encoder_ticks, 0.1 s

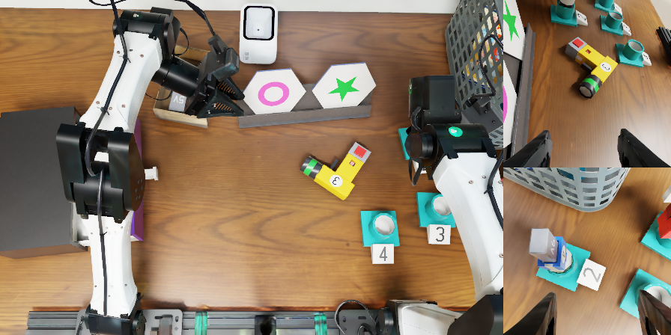R joints 1 83 65 -48 35 55, 326 -340 189, 34 -57 -75, -87 -50 -2, 49. L joints -8 132 120 -87 61 80, 401 50 188, -20 -85 -48, -95 5 30, 42. Camera 26 34 900, 33 -2 -94, 0 -100 2
2054,2996,2785,1497,2444,2676,49,1962,3553,3413,1055,2744,2964,42

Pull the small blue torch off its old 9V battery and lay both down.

2110,3092,2802,1554,2546,2740,48,1962,3553,3413,1055,2744,2964,42
